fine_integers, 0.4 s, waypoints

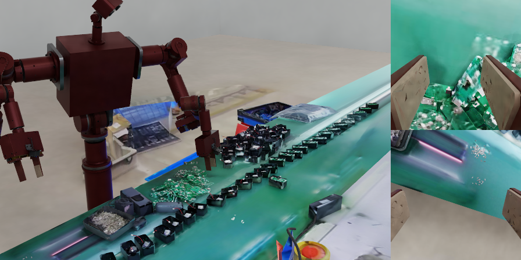R 488 -413 228, 46 3 -89, 57 -78 27, 74. L 480 327 65, 16 5 -99, 45 -89 3, 38. Base. Head 44 51. Camera 1852 -704 854, -77 53 -34, 57 82 0
48786,-41303,22751,27627,9840,6951,7397,48045,32738,6456,-30374,-7313,-2654,3815,0,0,0,7730,8976

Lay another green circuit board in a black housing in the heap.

48786,-41303,22752,27620,9849,6944,7396,33150,33867,4937,-28524,-13797,-911,3852,-6,-3,4,7716,8979
